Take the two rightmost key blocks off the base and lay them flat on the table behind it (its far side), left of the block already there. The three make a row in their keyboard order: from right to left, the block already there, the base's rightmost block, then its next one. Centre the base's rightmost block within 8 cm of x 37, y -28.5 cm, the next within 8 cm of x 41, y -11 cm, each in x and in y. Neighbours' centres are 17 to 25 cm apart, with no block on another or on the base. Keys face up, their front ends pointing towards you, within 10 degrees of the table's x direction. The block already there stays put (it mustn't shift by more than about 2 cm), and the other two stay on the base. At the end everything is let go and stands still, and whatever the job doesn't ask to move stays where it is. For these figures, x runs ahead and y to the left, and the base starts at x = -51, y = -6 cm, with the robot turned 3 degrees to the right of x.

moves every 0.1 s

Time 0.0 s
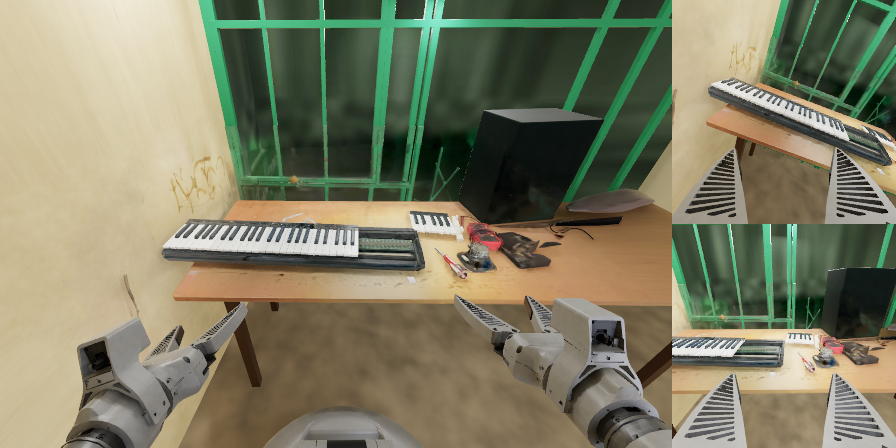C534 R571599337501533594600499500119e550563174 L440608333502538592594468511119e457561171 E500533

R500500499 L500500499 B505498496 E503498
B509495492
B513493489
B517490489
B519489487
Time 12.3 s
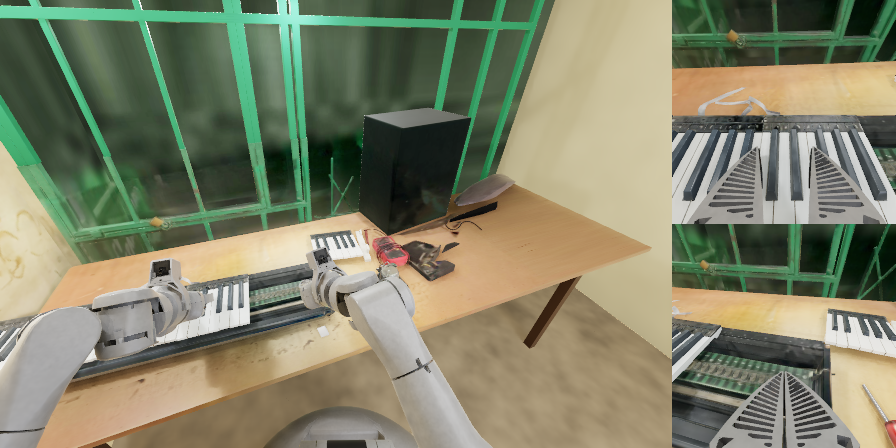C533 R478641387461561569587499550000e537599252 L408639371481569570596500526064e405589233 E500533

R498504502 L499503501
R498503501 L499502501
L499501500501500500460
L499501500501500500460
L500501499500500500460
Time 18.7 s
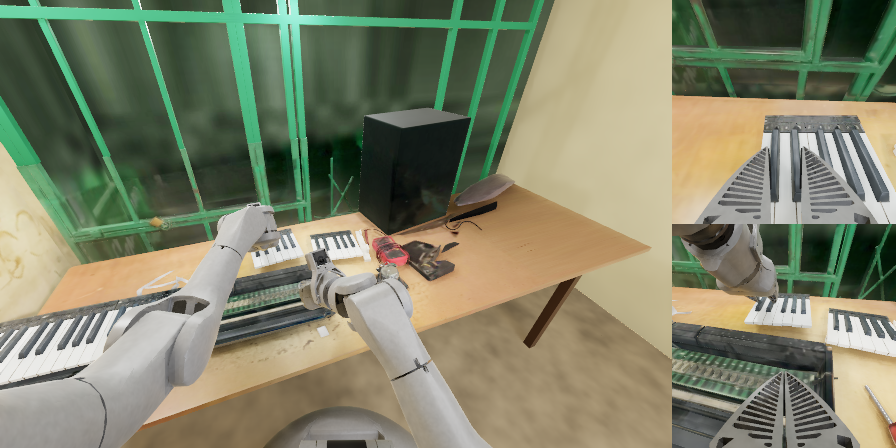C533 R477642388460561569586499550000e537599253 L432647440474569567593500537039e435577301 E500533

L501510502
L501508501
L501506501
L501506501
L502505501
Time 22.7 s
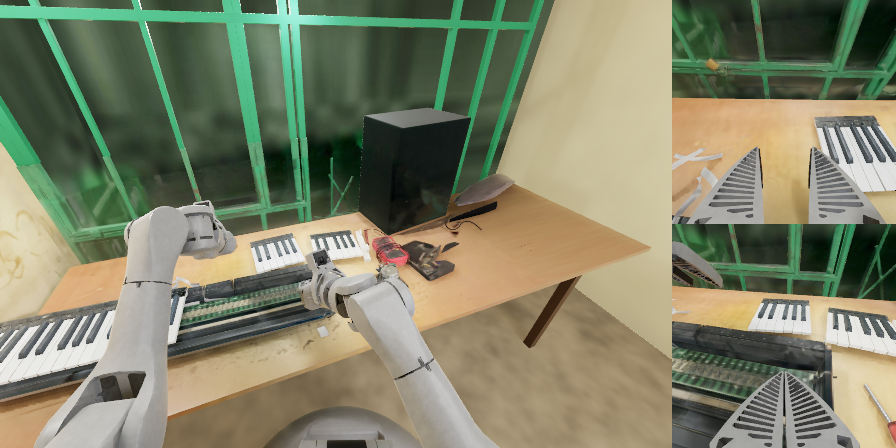C533 R477642388461561569587499550000e538599253 L411630411476568569594500533064e424592276 E500533

L477503470
Re505501503 L479503470499501500500
R499494500e505501505 L479503470500502500500e477500470
R501487501 L478503470e473497467
R500483501 L472502470500500501500
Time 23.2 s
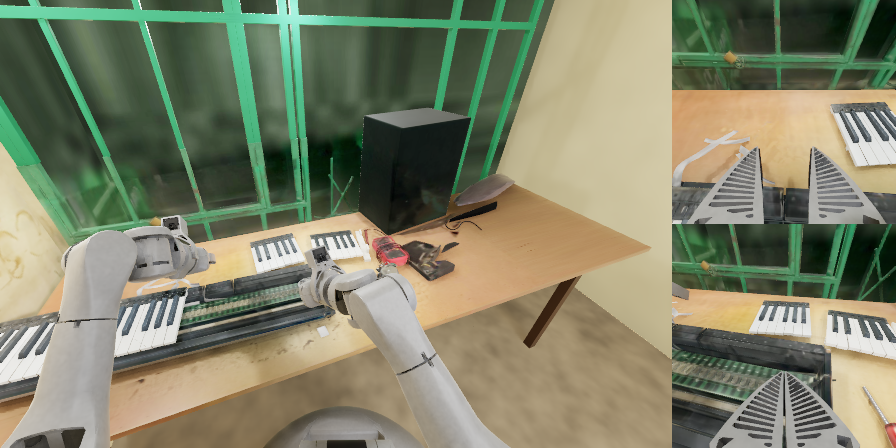C533 R477639387461561569586499550000e539600255 L400631396478569569595499531064e414593261 E500533

R492484498500498500500 L474502470500501501500
R484484495500497500500 L478502470
R480484494500497500500 L478503470e473487465
R476489492500496500500 L479503470499502500500e470482463
R472495490501495500500 L472502469
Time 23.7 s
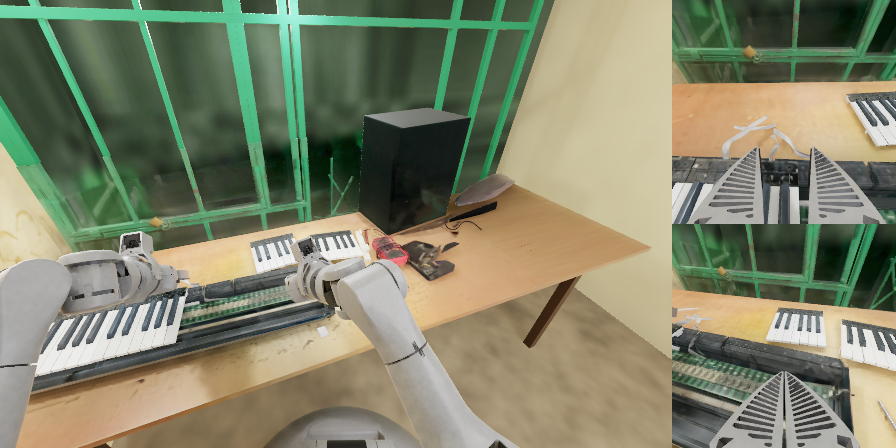C533 R468633384457561566583499556000e537598257 L388631381479569569596500529064e403588244 E500533

R471499489500495500500 L477502470
R470499490500495501500 L479503470e478476461
R469498491501495501500 L479503471500501500500e476471460
R469499490501494500500 L476502470
R481499495500497500500 L488503482
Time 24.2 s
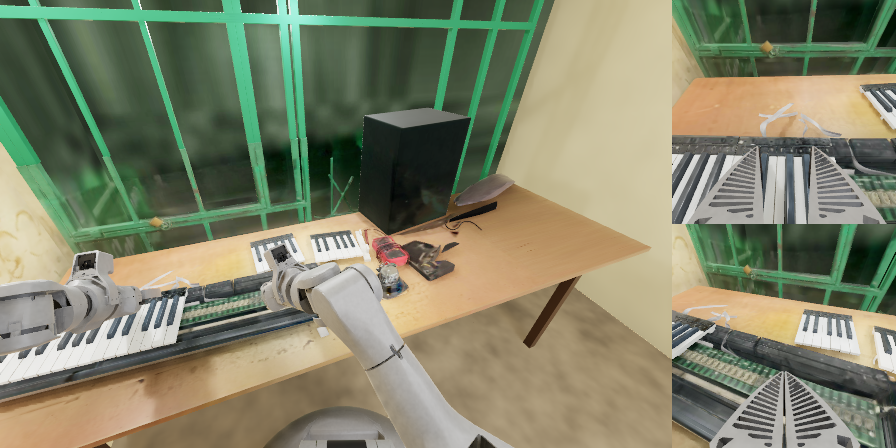C533 R453634378451561562578499563000e534597258 L378632367480569569596500528064e395579226 E500533

R484498496500498501500 L490503485500501500500e490482481
R482498495500497501500e500499505 L487499485e489479479
R482499494e501499506 L487501483
R489499499501499500500 L492502487
R490500498501498500500 L493500491
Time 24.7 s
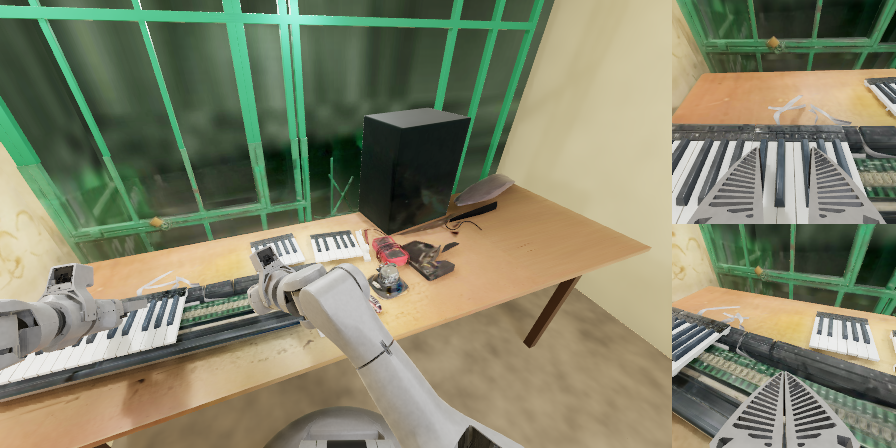C533 R446633375448561560575499566000e534596259 L373633360481569570596500527064e393572218 E500533

R491499498 L493499493e495489491
R492499498 L494498494500501501500e495489492
R493499499 L495499495
R493498499 L495499496
R494498499500499500500e502500506 L495499496
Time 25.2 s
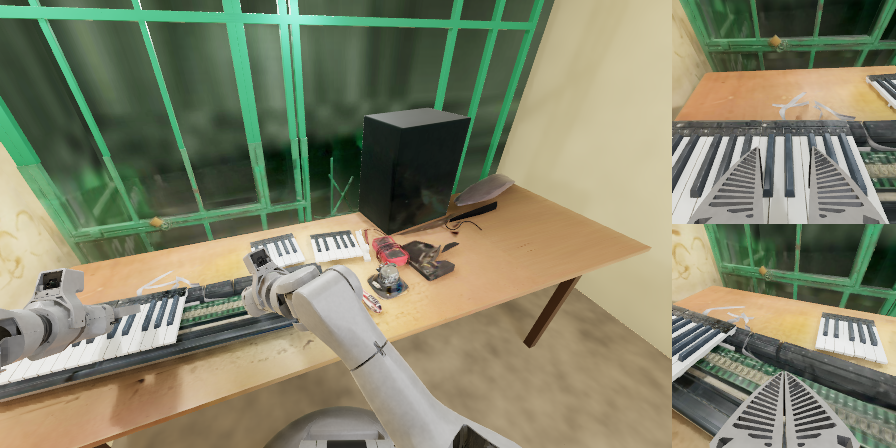C533 R442633374447561559574499567000e533596259 L371633356481569569597500526064e392569215 E500533

R494499499e504500507 L495498497
R498500501 L495498497
L496498499
L498498500
L499497501
